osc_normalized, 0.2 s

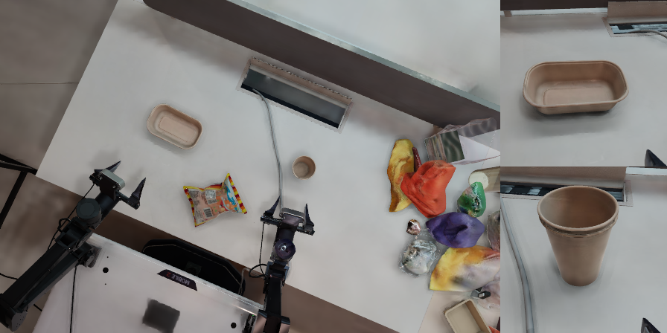R 416 -254 92, 93 12 -35, 13 -99 1, 88. L 306 240 182, 91 -17 -38, -17 -98 5, 88. Camera 359 -126 1520, 8 3 -100, 39 -92 0

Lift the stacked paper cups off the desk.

[0.088, 0.007, -0.024, -0.001, 0.023, -0.007, -1.00, 0.038, -0.012, 0.014, 0.041, 0.012, -0.002, -1.00]
